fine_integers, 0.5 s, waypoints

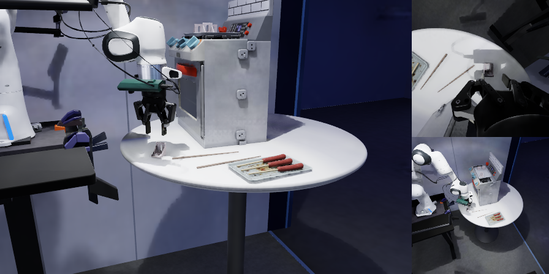R 414 -129 82, 1 0 -100, -67 74 0, 55. Camera 134 -1094 367, 41 86 -29, 90 -43 0
41413,-12894,8240,-11346,29246,-47,5492

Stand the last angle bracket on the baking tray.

42358,-12941,2104,-11203,29283,-21,5525
